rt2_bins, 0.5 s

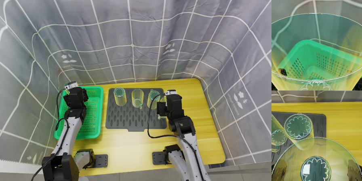R 248 -210 228, 71 -1 -71, -1 -100 0, 75. L 356 313 191, 75 44 -50, 45 -89 -11, 73. Camera -92 -31 992, 49 -2 -87, -4 -100 0

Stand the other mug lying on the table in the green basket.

0 128 128 128 128 128 128 135 129 133 110 132 118 145 135
